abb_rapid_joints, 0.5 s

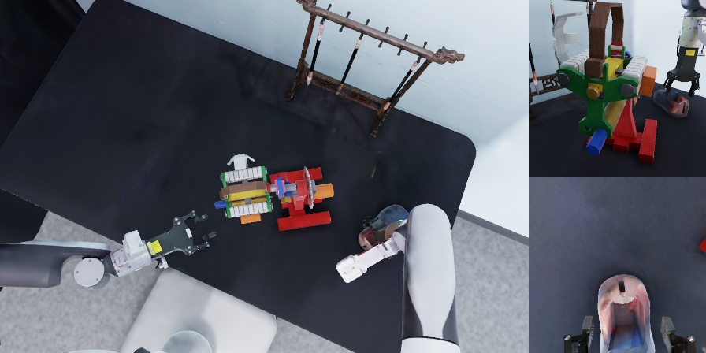R joints 84 40 -104 -56 -10 -42 62, 522 -296 74, 2 6 -100, 47 88 6, 69. L joints -13 60 72 -119 -38 -13 26, 345 73 122, 78 -58 -23, -59 -81 2, 37. Camera 321 -96 1029, 21 11 -97, 48 -88 0
T_ROB_R: MoveAbsJ [84.4,40.5,-104.4,-56.4,-10.2,-41.8,61.7], vmax, fine, tool0;
T_ROB_R: g_MoveTo 68.6;
T_ROB_L: MoveAbsJ [-12.6,60.5,71.7,-119.4,-37.7,-12.7,26.4], vmax, fine, tool0;
T_ROB_L: g_MoveTo 36.6;

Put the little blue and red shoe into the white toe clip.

T_ROB_R: MoveAbsJ [84.2,37.3,-105.6,-53.3,-12.3,-45.7,62.0], vmax, fine, tool0;
T_ROB_R: g_MoveTo 69.4;
T_ROB_L: g_MoveTo 38.0;
